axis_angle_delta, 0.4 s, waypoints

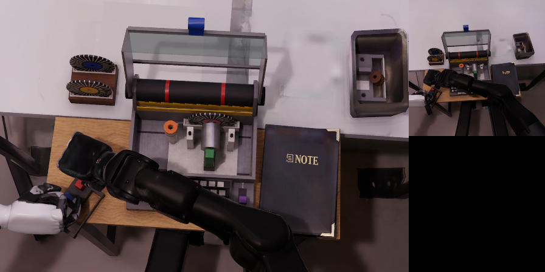R 434 208 61, -28 29 -92, 56 82 9, 15, tips -28 95 159, -33 135 174, -34 100 113, -51 109 108, -69 116 101. L 403 234 58, 77 -35 -54, -47 -88 -9, 37, tips -11 106 153, -10 170 148, 8 124 97, 22 122 94, 44 125 93. Camera 157 -28 1267, 28 -1 -96, -2 -100 0

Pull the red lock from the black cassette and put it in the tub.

right position: -0.2 0.0 -0.3; rotation: 0.19 -0.53 0.83 1.0; gripper: 3.4; thumb: 0.0 -0.2 0.1; index: 0.0 0.3 0.1; middle: 0.0 0.0 0.0
left position: -0.1 -0.1 -0.2; rotation: -0.48 0.19 0.86 0.8; gripper: 4.2; thumb: 0.0 0.2 0.0; index: 0.0 -0.1 0.0
